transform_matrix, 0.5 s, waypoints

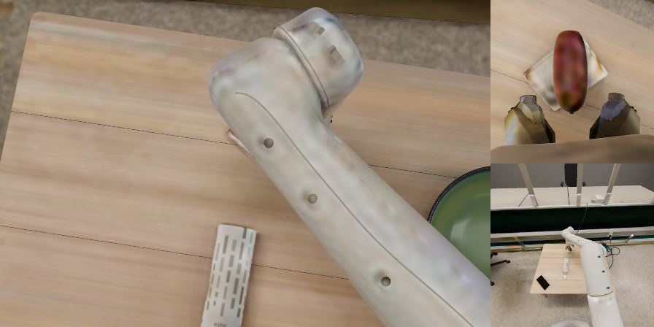R 763 -14 77, 7 -1 -100, 32 -95 3, 76. Camera 577 18 881, 16 2 -99, 10 -99 0
matrix: 0.943 0.324 0.074 0.763 0.326 -0.945 -0.011 -0.014 0.067 0.034 -0.997 0.077; gripper: 0.076

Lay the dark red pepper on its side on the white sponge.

matrix: 0.943 0.324 0.080 0.764 0.325 -0.946 -0.001 -0.013 0.075 0.027 -0.997 0.158
